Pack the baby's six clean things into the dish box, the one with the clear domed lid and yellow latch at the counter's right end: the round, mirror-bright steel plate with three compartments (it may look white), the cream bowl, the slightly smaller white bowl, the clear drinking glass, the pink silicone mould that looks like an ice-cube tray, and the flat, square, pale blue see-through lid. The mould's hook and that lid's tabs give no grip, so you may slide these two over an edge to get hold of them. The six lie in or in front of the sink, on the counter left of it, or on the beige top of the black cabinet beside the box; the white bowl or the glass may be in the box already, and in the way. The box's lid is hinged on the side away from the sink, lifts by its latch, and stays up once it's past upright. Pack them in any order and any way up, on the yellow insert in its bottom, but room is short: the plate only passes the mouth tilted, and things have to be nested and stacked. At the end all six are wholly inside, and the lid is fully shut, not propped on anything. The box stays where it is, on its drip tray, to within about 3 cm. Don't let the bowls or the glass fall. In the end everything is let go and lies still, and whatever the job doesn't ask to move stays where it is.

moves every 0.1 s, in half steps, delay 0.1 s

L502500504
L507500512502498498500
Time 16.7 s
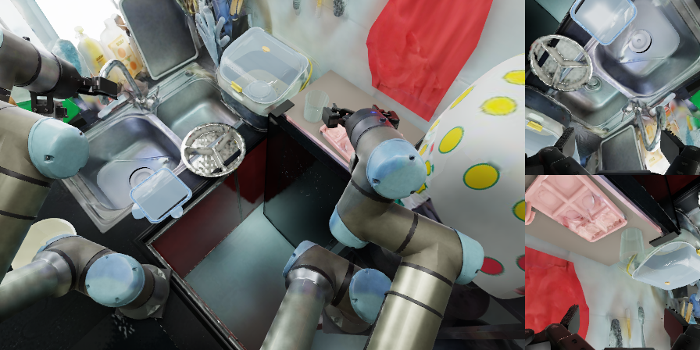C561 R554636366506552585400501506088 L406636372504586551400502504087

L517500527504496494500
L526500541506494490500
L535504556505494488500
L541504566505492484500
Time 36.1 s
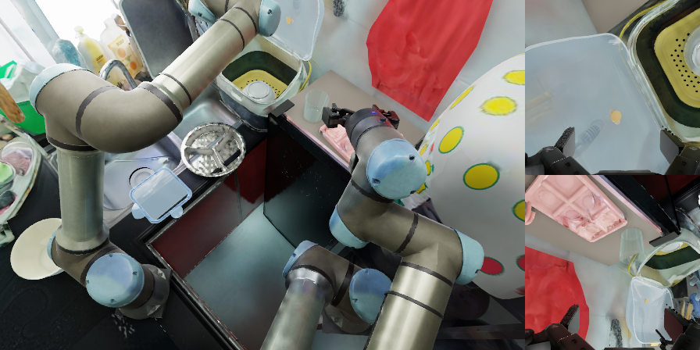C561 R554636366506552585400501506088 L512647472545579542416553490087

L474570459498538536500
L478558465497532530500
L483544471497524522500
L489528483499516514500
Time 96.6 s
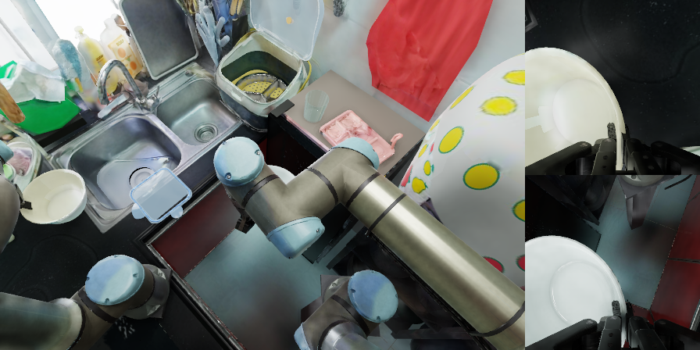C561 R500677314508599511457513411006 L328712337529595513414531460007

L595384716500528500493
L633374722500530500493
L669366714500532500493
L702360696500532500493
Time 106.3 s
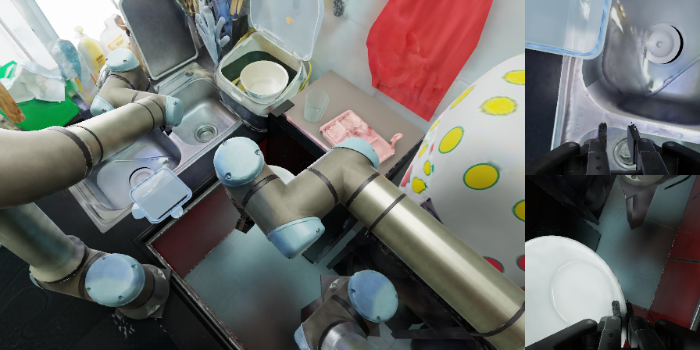C561 R500677314508599511457513411006 L410723401507600503420504559024

L387574355497526514500
L418556384496520510500
L448534424496512506500
L476516467
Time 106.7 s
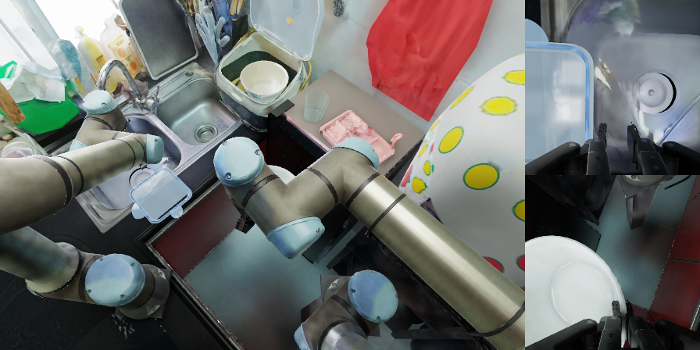C561 R500677314508599511457513411006 L394734379500600500428500570024

L494502490
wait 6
L500512502
L502524502
L502534504
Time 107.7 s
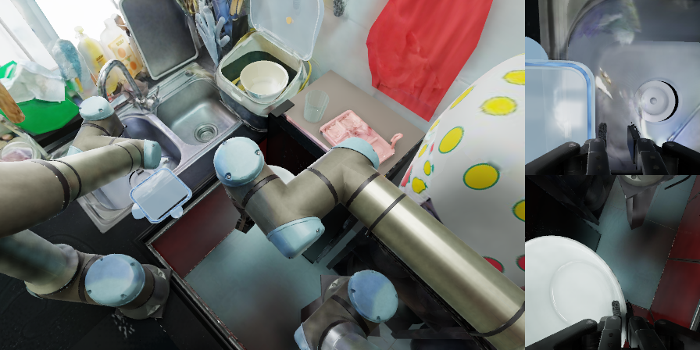C561 R500677314508599511457513411006 L393736378500600500429500570024

L502532502
L504530500
L506528498
L513520489
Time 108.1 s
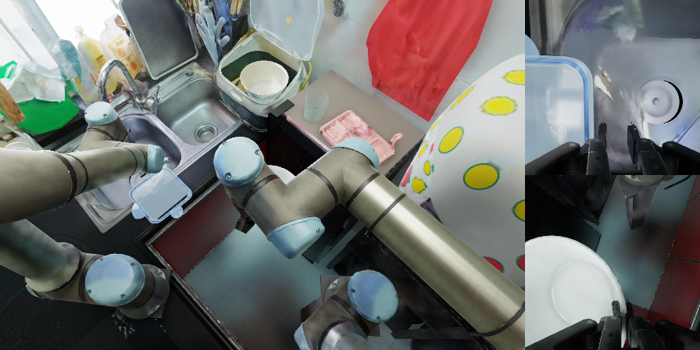C561 R500677314508599511457513411006 L394741378500600500429500570024

L519510483
L525502477
L525500479
L523500479
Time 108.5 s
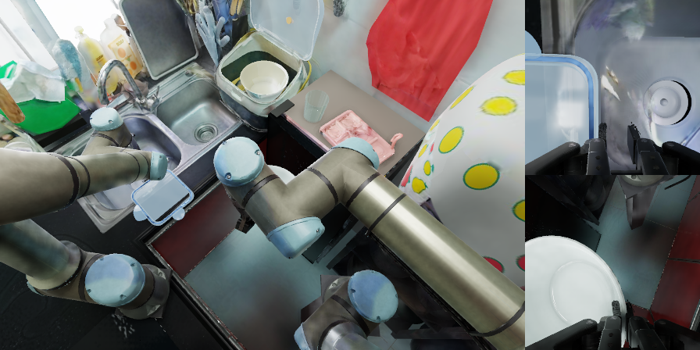C561 R500677314508599511457513411006 L397743375500600499429500570024

L519500481
L511500489
L506500498
hold
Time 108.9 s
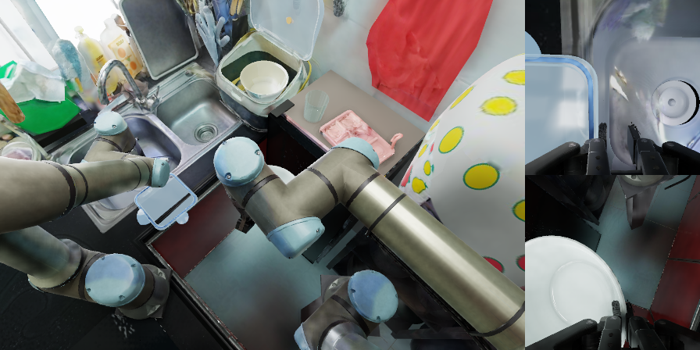C561 R500677314508599511457513411006 L400743372500600499429500570024

L498488504
L494478506
L492468508
L492468508
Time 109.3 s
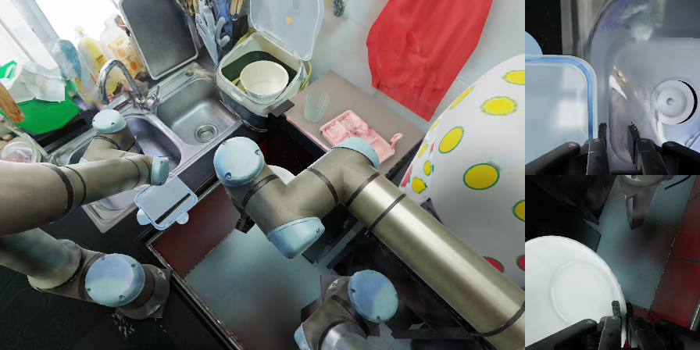C561 R500677314508599511457513411006 L400741372500600499429500570024

L494466508
L492466508
L492466508
L494478506
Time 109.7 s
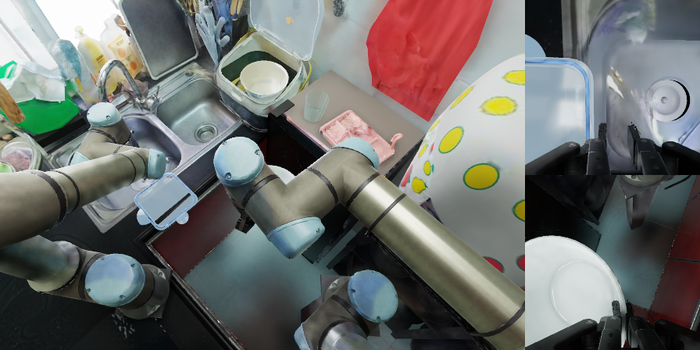C561 R500678314508599511457513411006 L398734374500600499429500570024

L498490504
hold
hold
R493496520
R480482577502496502495
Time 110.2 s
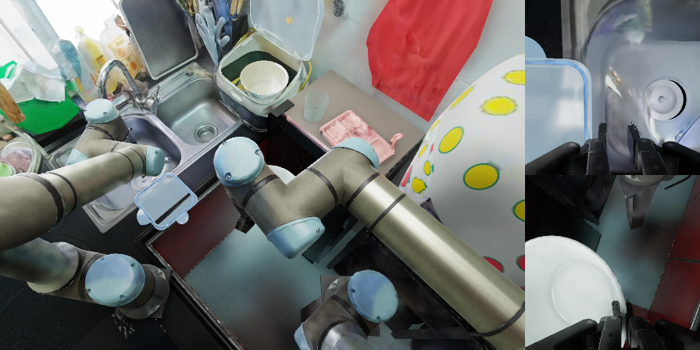C561 R500677314508599511457513411006 L398733374500600500429500570024

R464468660506490502495
R462462738510486502495
R476472790512486497495
R505486810512486495495
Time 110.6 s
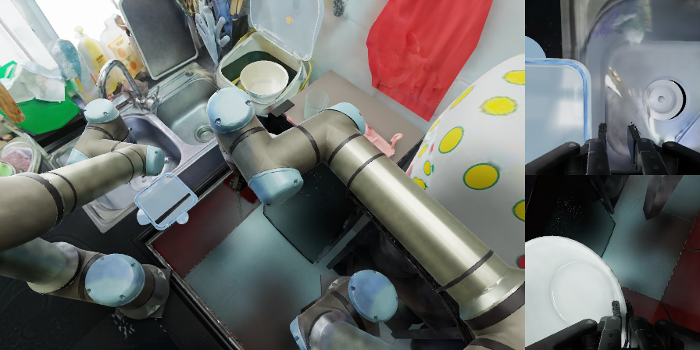C561 R494672344506599515462517409006 L398733374500600500429500570024

R514498702508490496495
R529506681506492498495
R534512659506492498495
R538512666506494496495
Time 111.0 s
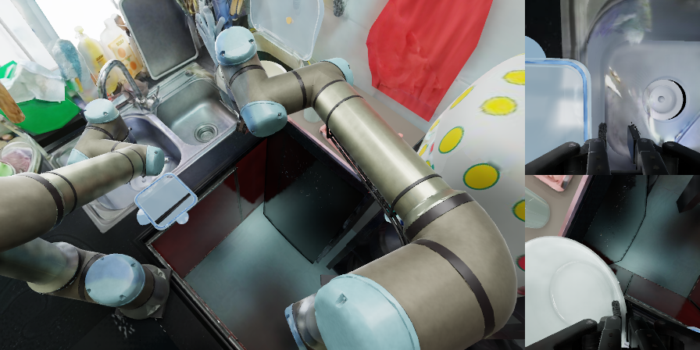C561 R497672384507598521468522408006 L398733374500600500429500570024

R520510575
R505502518
R500500500
hold
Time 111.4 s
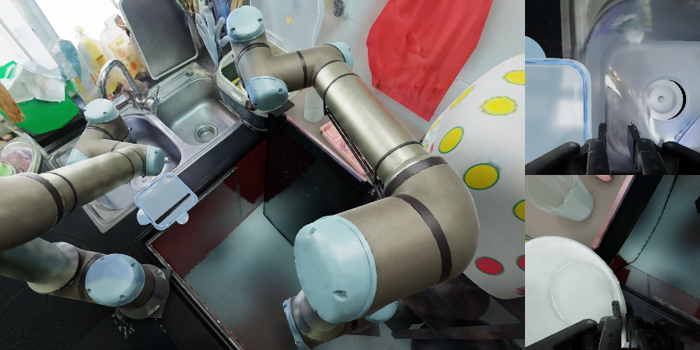C561 R500673399509597523470524408006 L398733374500600500429500570024

hold
R497502522500498502495
R490512577500496502495
R483532647500492500495
R480556695498490500495
R484576707498490500495
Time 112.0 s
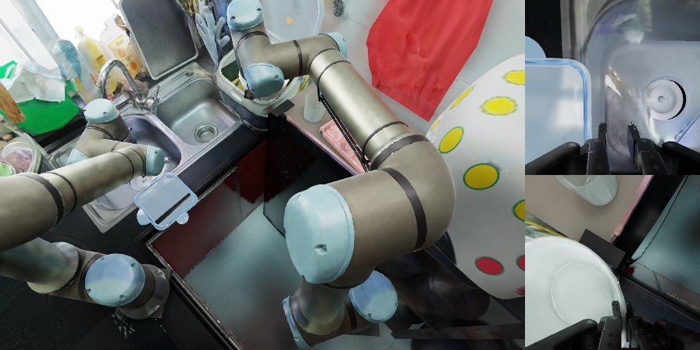C561 R498677416507597523473524407006 L398733374500600500429500570024

R493580683498490502495
R498564624498494500495
R501532558
R501510514
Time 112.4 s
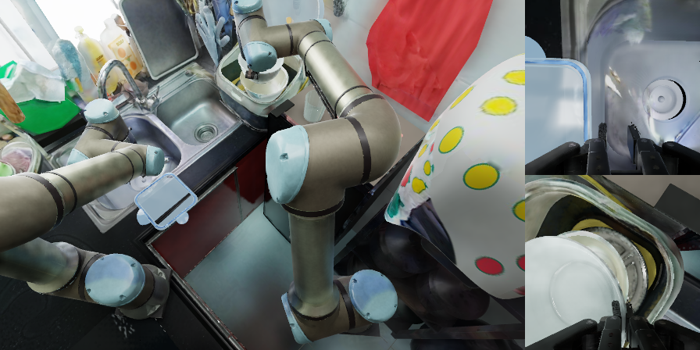C561 R497689446506597522478522405006 L398733374500600500429500570024

hold
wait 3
R504510506
R506520510
R511530513
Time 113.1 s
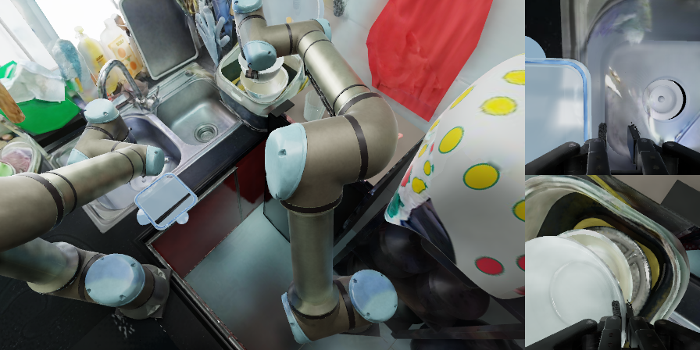C561 R497690446506597522478523405006 L398733374500600500429500570024

R511532513
R511530513
R506522510
R506524508
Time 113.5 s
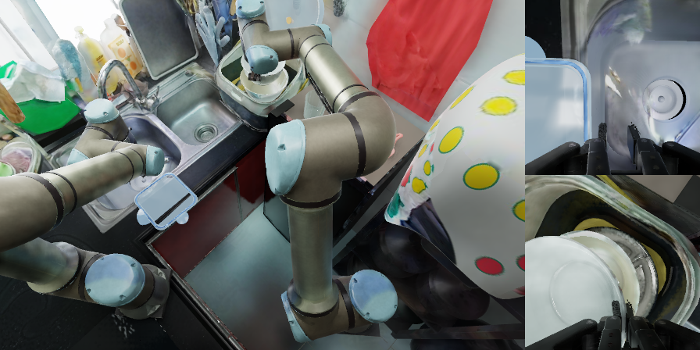C561 R499695449506597522478523405006 L398733374500600500429500570024

R506528508
R506536508
R504530506
R502530504
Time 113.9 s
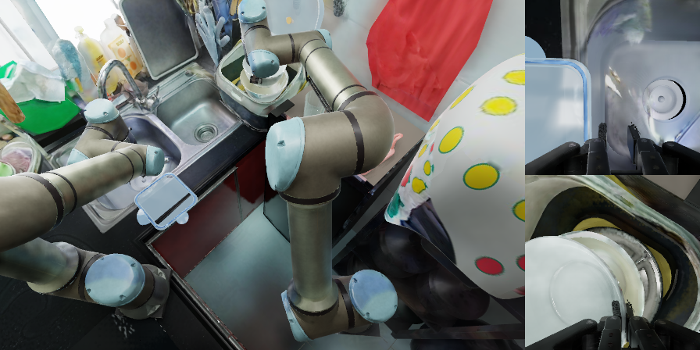C561 R500699450506597522478523405006 L398733374500600500429500570024

R502530504
R502536502
R502530502
R500530500
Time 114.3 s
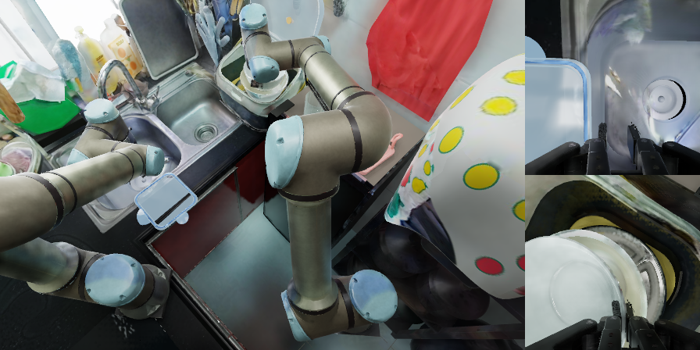C561 R501705451506597522478523405006 L398733374500600500429500570024

R500528502
R500522500
R500510500
R500504498500500502514
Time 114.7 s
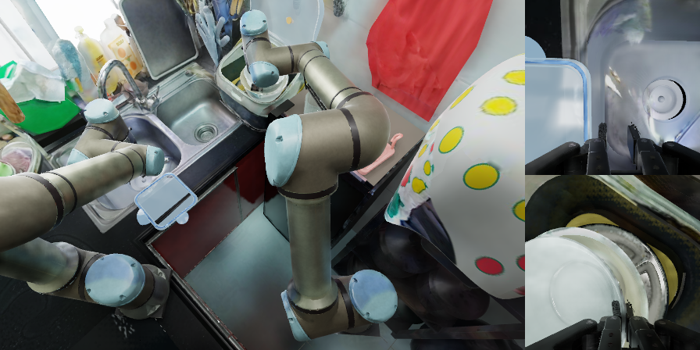C561 R501709451506597522478523405006 L398733374500600500429500570024

R500502500500500502512
R500500500500500500512
hold
hold
